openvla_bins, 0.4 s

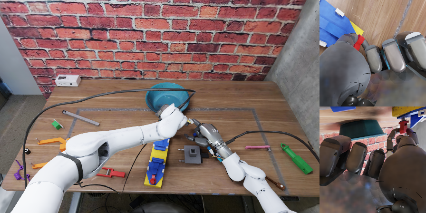R 133 116 968, -84 -3 54, -18 96 -22, 38, tips -22 -132 249, -19 -179 249, -3 -137 150, 18 -140 143, 34 -151 127. L 13 112 1006, -50 61 62, 7 -68 73, 10, tips -40 156 233, -41 173 233, -19 146 142, 0 150 131, 19 159 122. Camera 890, 0 -66 -75

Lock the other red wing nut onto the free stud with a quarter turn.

128 128 128 128 128 128 106 128 128 128 128 128 128 128 128 128 128 128 128 128 128 128 128 128 128 128 128 128 0 128 128 128 128 128 128 128 128 128 128 128 128 128 128 128
